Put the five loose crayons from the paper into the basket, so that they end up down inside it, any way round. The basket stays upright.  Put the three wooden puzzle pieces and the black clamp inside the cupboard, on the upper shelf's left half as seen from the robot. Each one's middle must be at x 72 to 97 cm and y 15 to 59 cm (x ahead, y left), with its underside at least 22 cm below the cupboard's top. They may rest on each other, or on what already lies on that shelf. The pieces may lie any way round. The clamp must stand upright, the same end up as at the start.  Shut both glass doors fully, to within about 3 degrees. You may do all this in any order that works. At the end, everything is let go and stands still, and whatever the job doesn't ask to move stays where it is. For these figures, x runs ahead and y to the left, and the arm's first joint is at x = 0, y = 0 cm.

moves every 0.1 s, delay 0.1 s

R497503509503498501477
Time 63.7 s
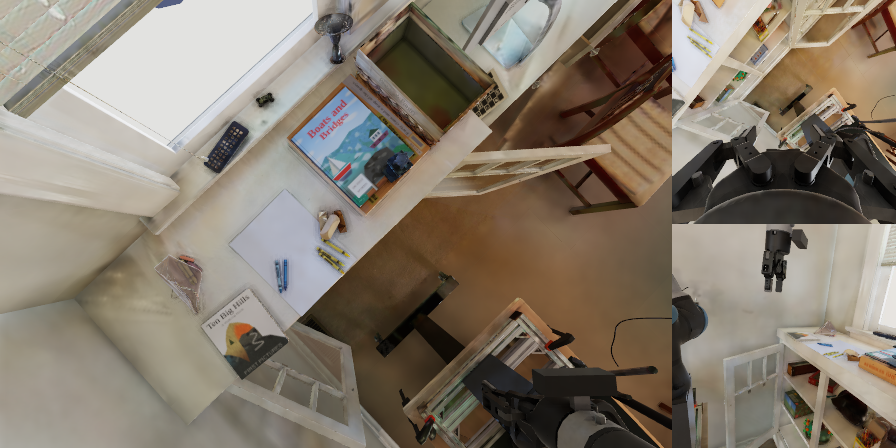C586 R579639193499600496600501503085

R494506519507497502477
R489511535513494504477
R487515543516493506492
R482520557520490507500
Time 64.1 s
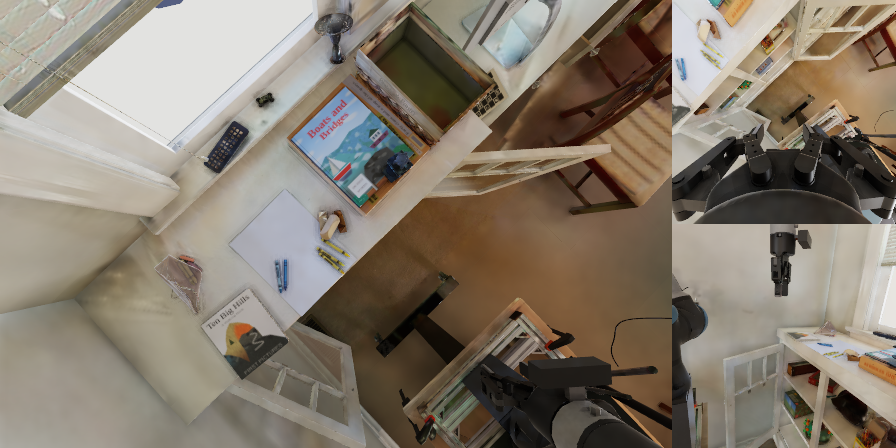C586 R576641201496600507600504508062

R480523565523489508500
R477525572526488509500
R478526572526487509500
R477526572526487509500
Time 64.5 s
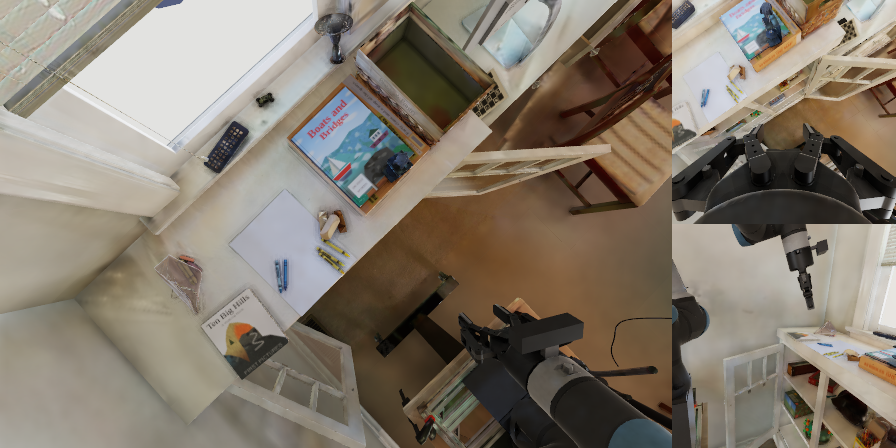C586 R568648225482592536597510524062

R478526571526487509500
R478526571526488509500
R478526571526488509500
R477525570525488509500
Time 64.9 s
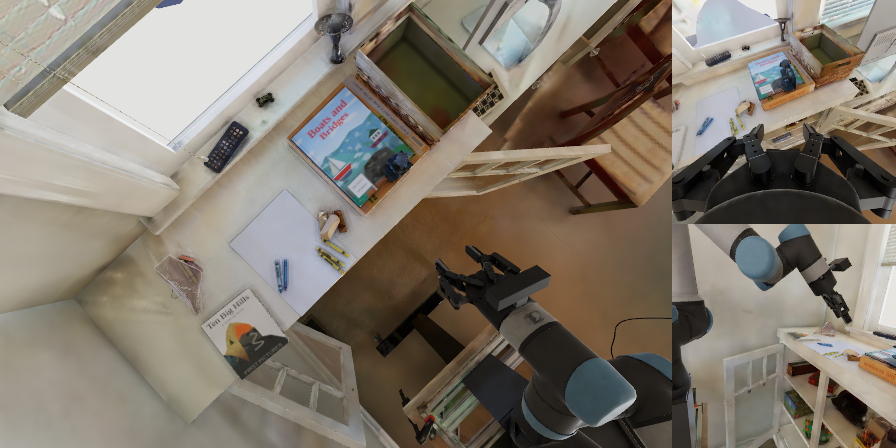C586 R559656252464572560590510542062

R478525570525488509500
R480521562522489508500
R483519554520490507500
R487514540514493505500
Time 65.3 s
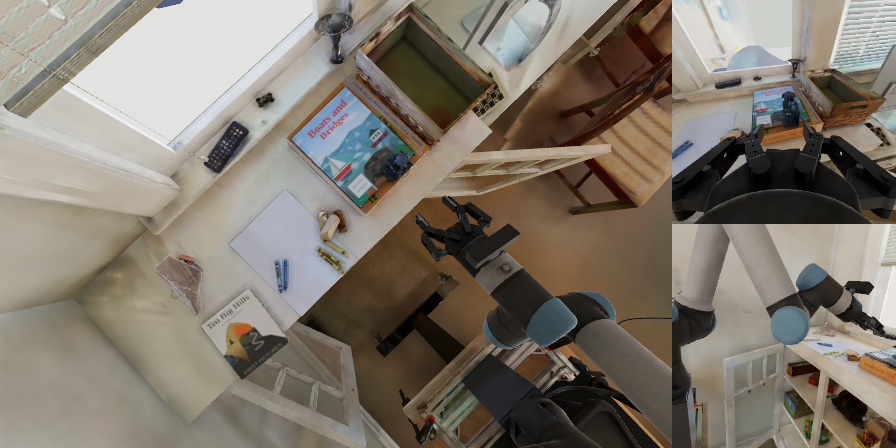C586 R551663277448546572582504557062

R491512532511495504500
R496507516505498502500
R499505506
R500502499
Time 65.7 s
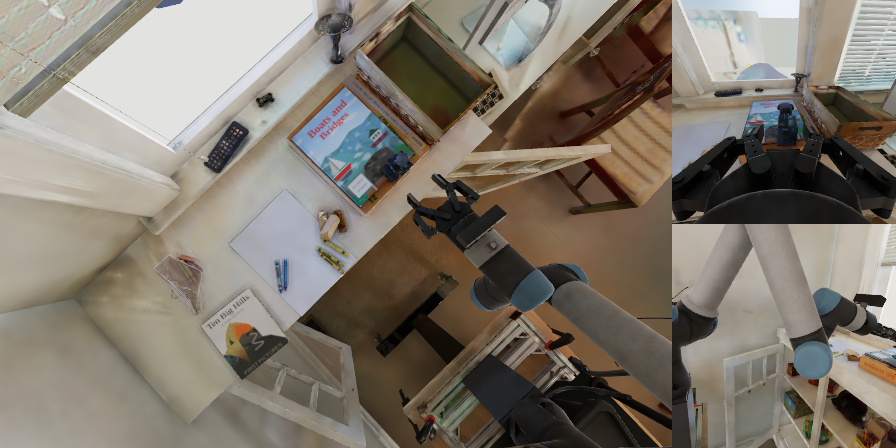C586 R548666287442534574578500562062

R500502499
R500502499
R500502499
R500502499
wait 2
R496499507
R492497514
R486496524
R482497528
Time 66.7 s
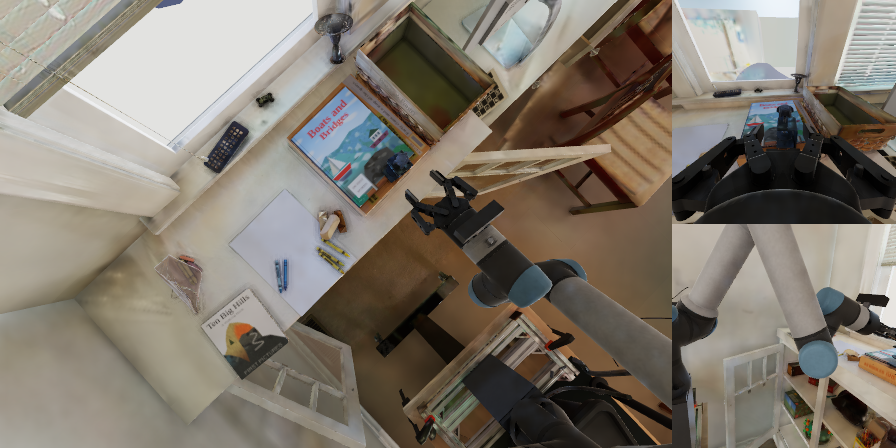C586 R546666290442534574578500562062

R481501528
R481506525
R484508521
R485508518
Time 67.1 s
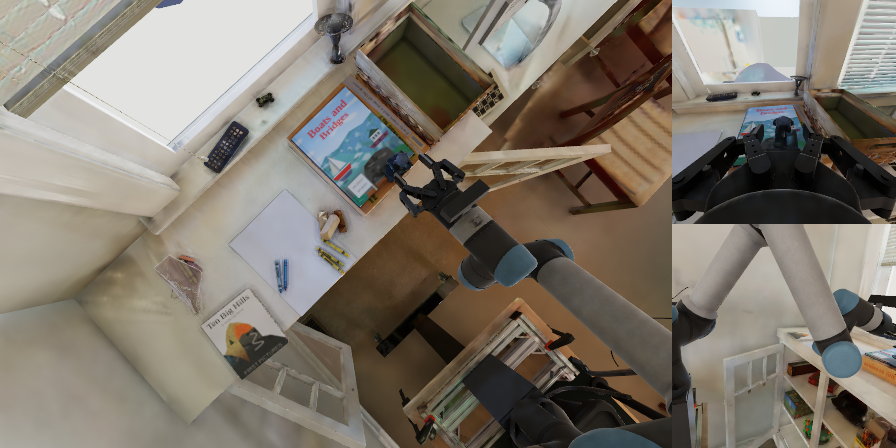C586 R540667299442535574578500562062

R492504510500499500460
R496502504500499500460
R499500501500500500460
R500499501500500500460
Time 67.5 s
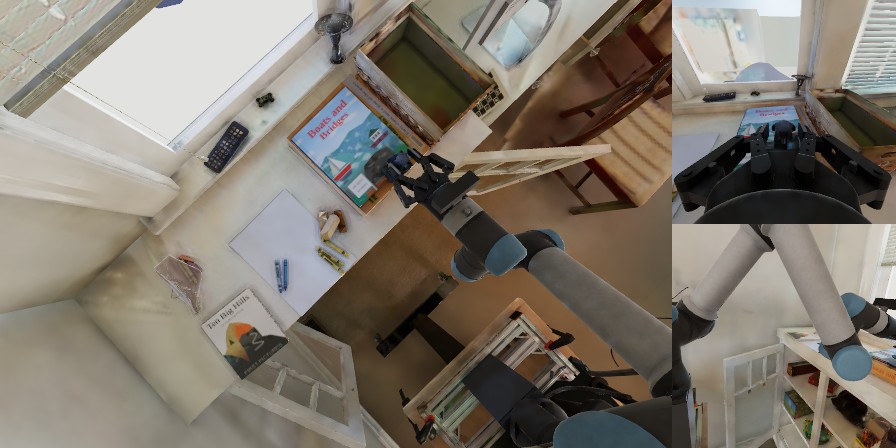C586 R537668303441535573578500563042

R500499501500500500463
R500500500500500500463
R500499500501500500463
hold
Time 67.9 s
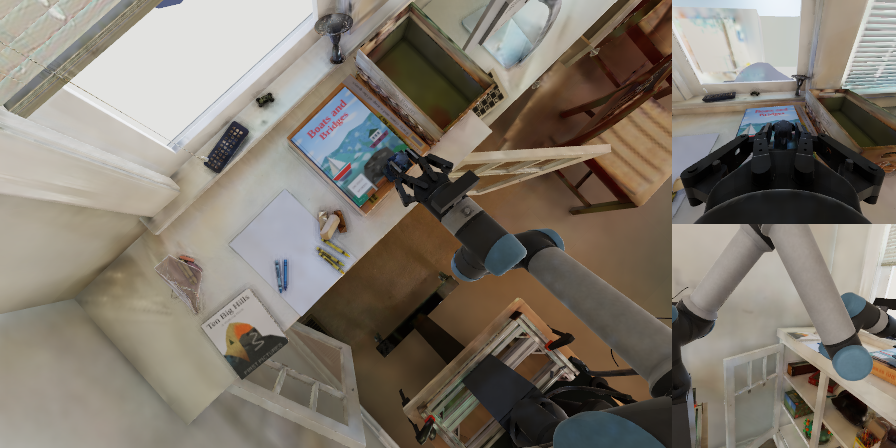C586 R537668303441535573578500562037

hold
R502493498
R504485496
R502479484
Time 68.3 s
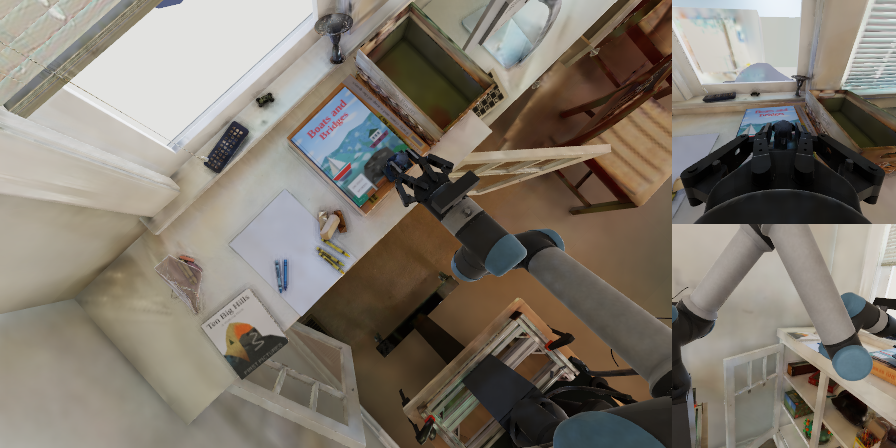C586 R537667302441534573578500563037

R499477474500498500490
R490484455500496500490
R484491443501493500490
R477498430501492500490
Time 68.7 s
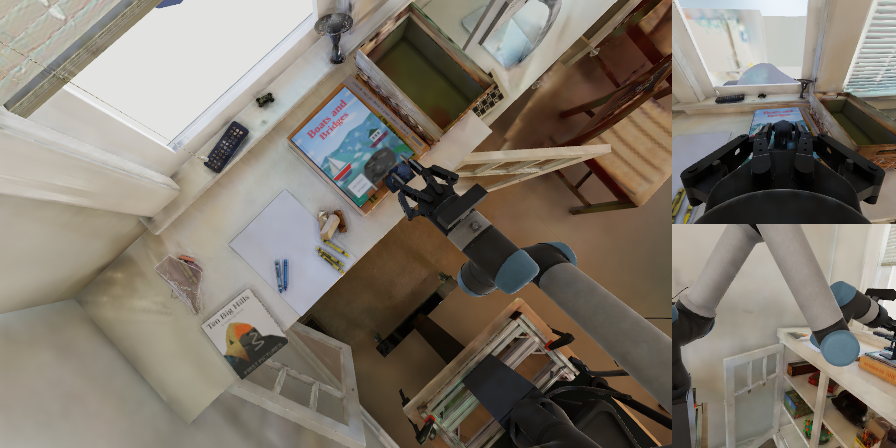C586 R536662292439535571576501565037

R476498427501492500490
R474497424501492500490
R474497424501492500490
R474497424501492500490
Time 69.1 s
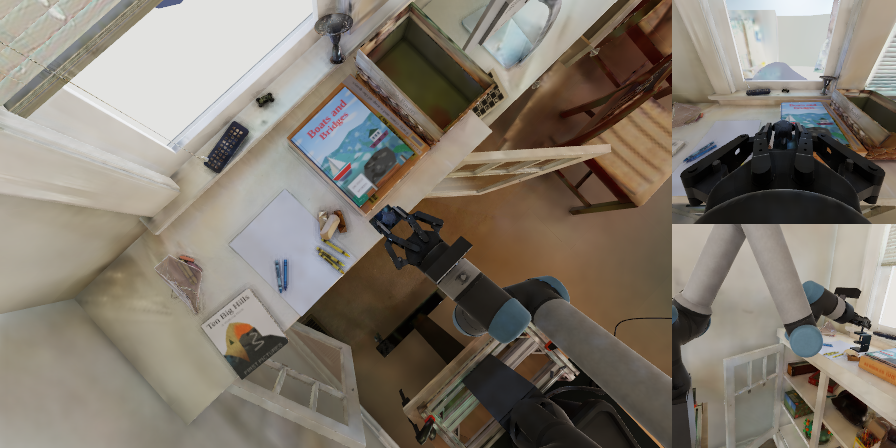C586 R528663265433535565569500572037

R475497425501492500490
R475498424501492501490
R475498424501492501490
R474502425501492501490
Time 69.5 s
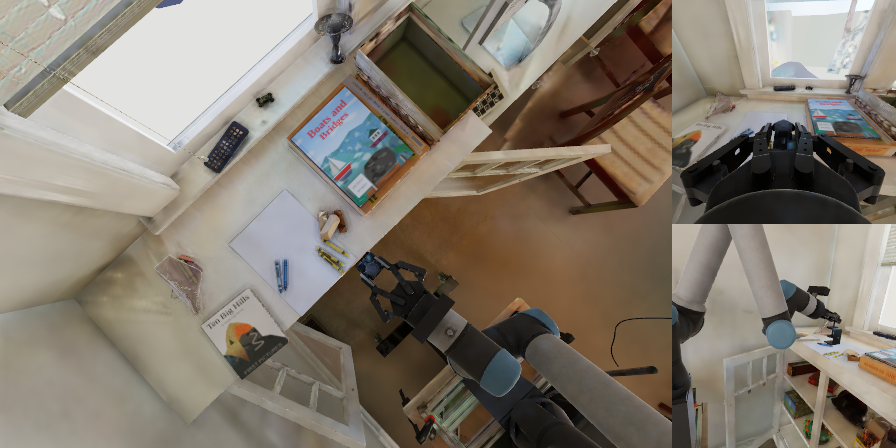C586 R519663238426535558562500579037

R473506426501492500490
R470518431501493500490
R469528435500494500490
R468543445500495500490
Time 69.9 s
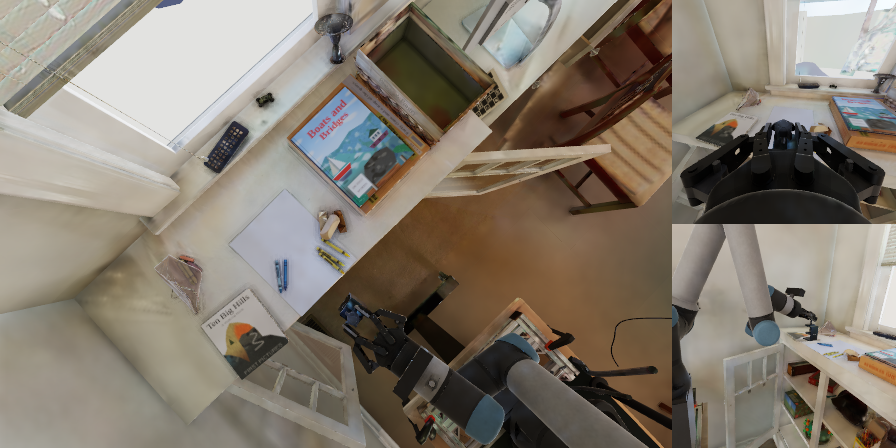C586 R508667213421535551554499584037

R468551451500495500490
R467559461500496500490
R467562465500497501490
R468564469500498501490
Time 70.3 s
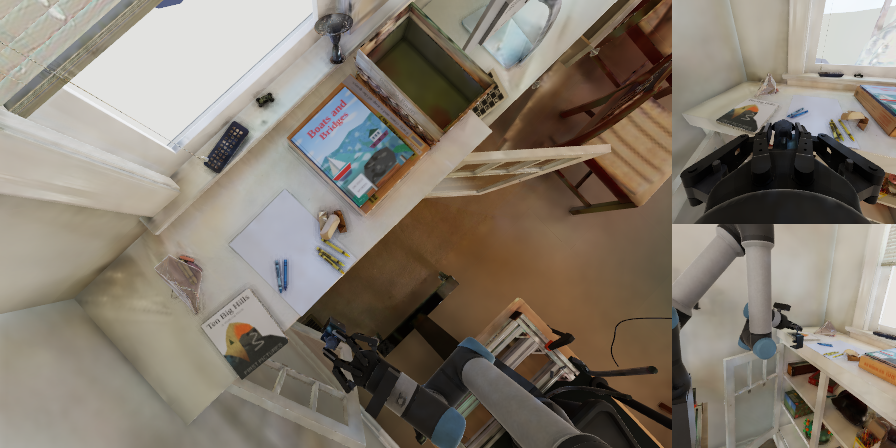C586 R497686196419535546549499587037

R468565469500497500490
R468564470
R467564471500497500490
R467566475
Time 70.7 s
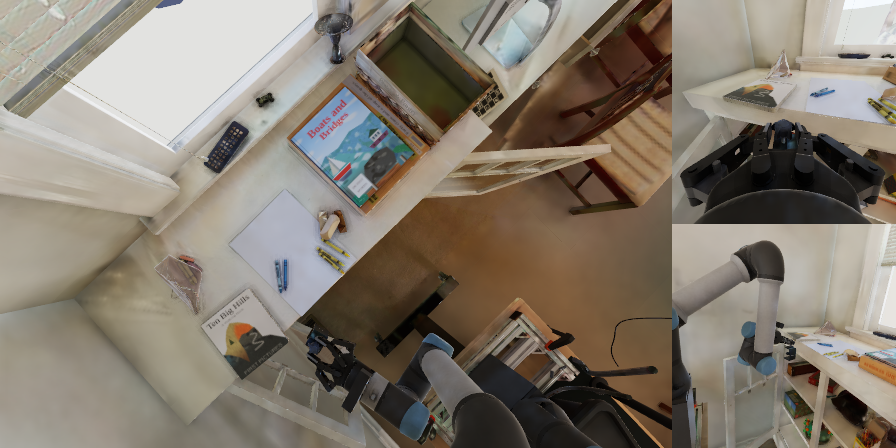C586 R485710185417535544547500588037

R467567479
R468568484500499501490
R468568487
R467570492
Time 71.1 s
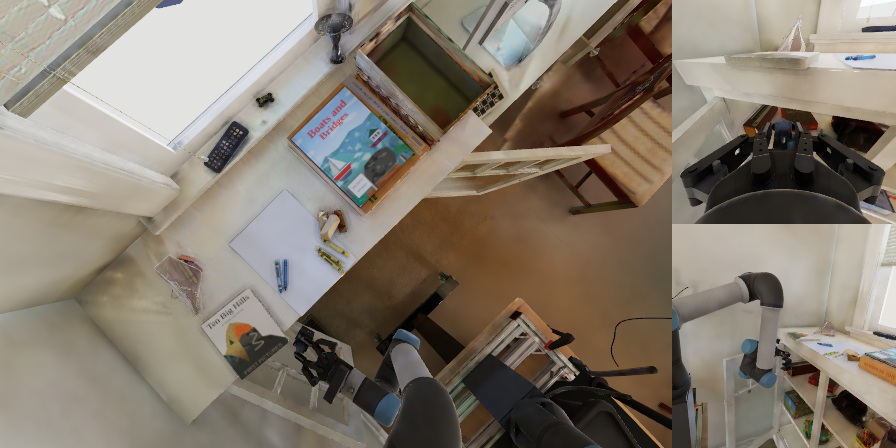C586 R473734177416535542545500589037

R467570494
R465570498
R463568499
R453558508
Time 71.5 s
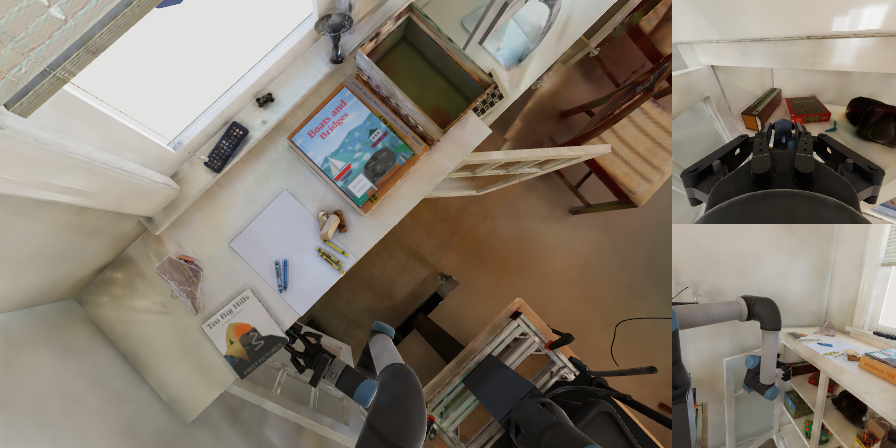C586 R461760176416534542545500589037

R445548514
R436528525
R433516530
R436506532
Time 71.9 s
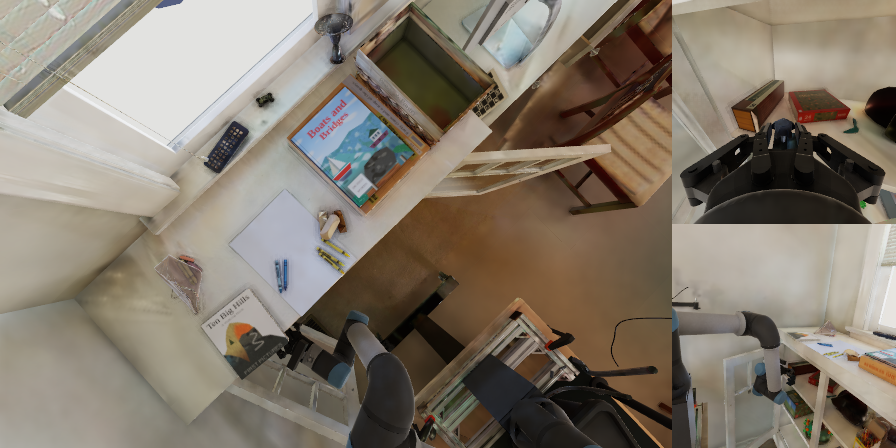C586 R441775182416535542545500589037

R441505530
R457505522
R469506516
R485509509
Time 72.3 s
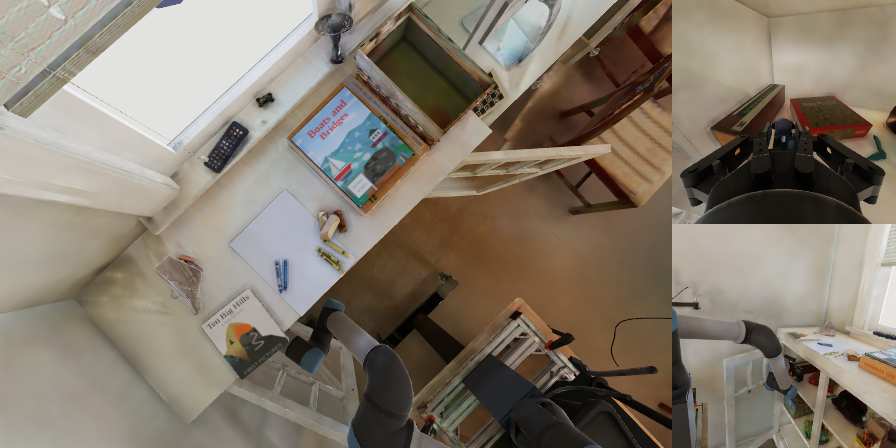C586 R421777191416534542545500589037

R492511505
R499508502
R500503501
hold
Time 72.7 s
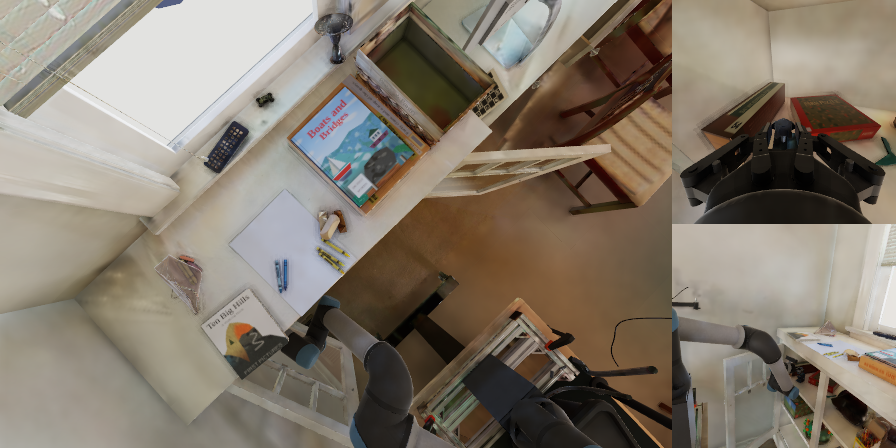C586 R418780193416535542545500589037

hold
hold
hold
R500499501501500500522
R500499500501500500522
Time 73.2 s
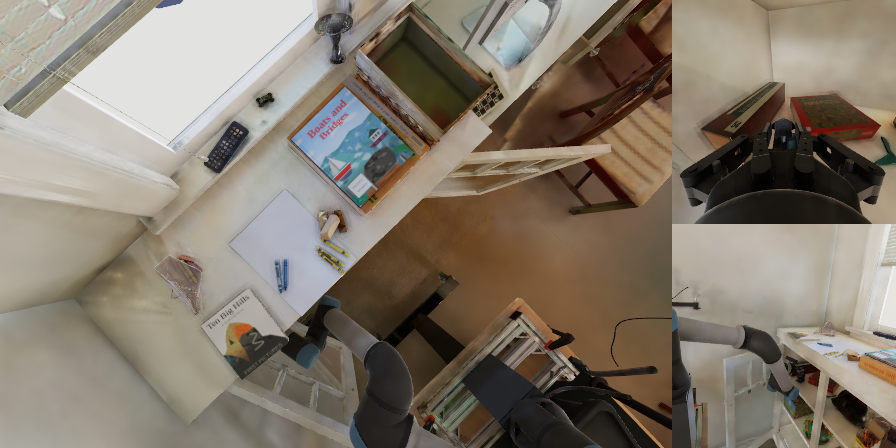C586 R418781193416535542545500589037

R500499500500500500522
R500500500500500500517
R500500500500500500505
hold
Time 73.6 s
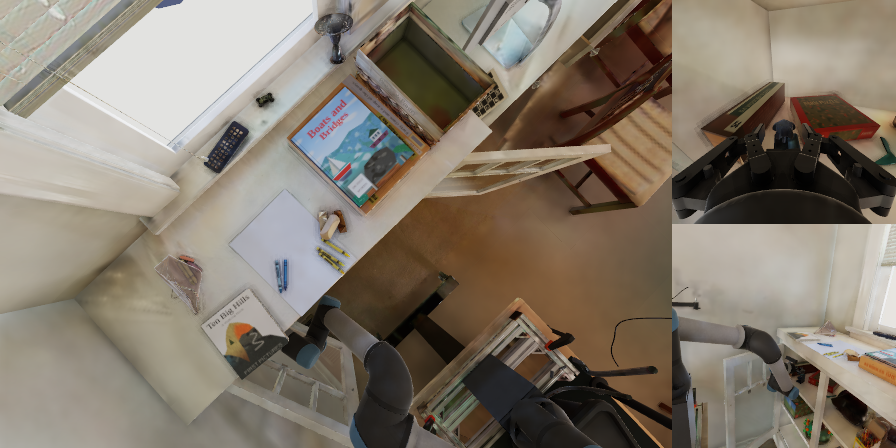C586 R418780193416534542545500589058

hold
hold
R507499496
R514498492
R531495484
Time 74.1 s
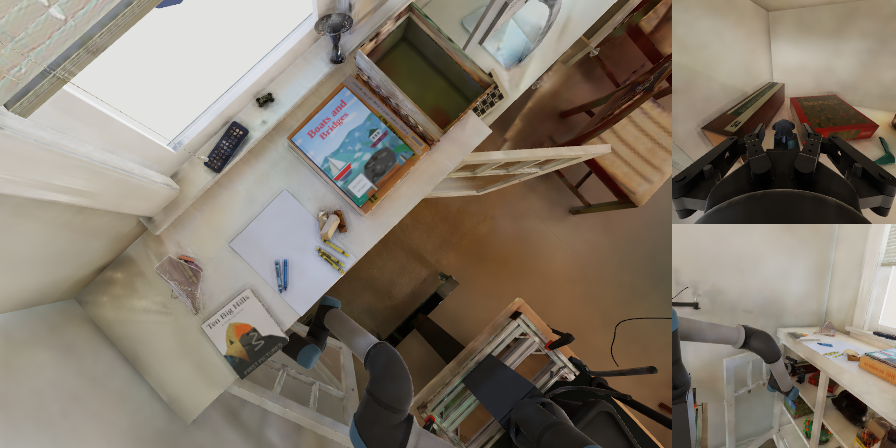C586 R419780192416534542545499589058

R541491479
R556486472
R561482469
R564471472498501498485
